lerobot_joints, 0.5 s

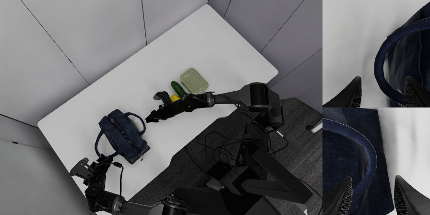R joints 41 122 -88 38 19 30, 355 135 128, 33 66 -68, -11 -69 -72, 37. L joints 37 86 -60 -43 53 51, 341 420 195, 57 -20 -80, 5 -96 28, 38. Camera 140 257 1138, 22 -18 -96, -64 -77 0
{"right_j1.pos": 40.7, "right_j2.pos": 122.3, "right_j3.pos": -88.0, "right_j4.pos": 38.4, "right_j5.pos": 18.6, "right_j6.pos": 29.8, "right_grip.pos": 37, "left_j1.pos": 36.9, "left_j2.pos": 85.6, "left_j3.pos": -59.7, "left_j4.pos": -42.7, "left_j5.pos": 52.6, "left_j6.pos": 51.3, "left_grip.pos": 38}

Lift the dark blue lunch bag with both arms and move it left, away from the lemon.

{"right_j1.pos": 40.5, "right_j2.pos": 121.6, "right_j3.pos": -87.2, "right_j4.pos": 37.8, "right_j5.pos": 18.6, "right_j6.pos": 30.8, "right_grip.pos": 38, "left_j1.pos": 36.8, "left_j2.pos": 85.8, "left_j3.pos": -59.3, "left_j4.pos": -43.0, "left_j5.pos": 53.0, "left_j6.pos": 52.9, "left_grip.pos": 39}
